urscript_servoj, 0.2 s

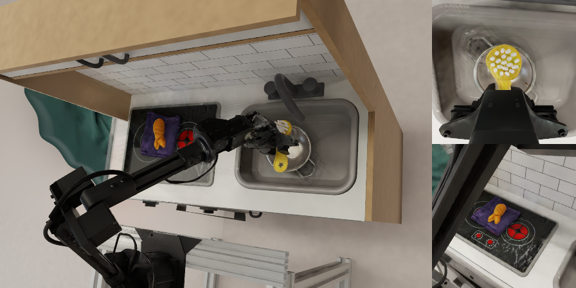R joints -39 34 11 1 45 -44, 273 -224 17, 0 0 -100, 7 -100 0, 22. Camera 152 -501 696, 16 52 -84, 10 -85 -51
servoj([-0.6869, 0.5995, 0.2004, 0.0114, 0.7841, -0.7719])
rq_move(156)

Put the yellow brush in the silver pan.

servoj([-0.6887, 0.6337, 0.1923, 0.0120, 0.7555, -0.7718])
rq_move(255)
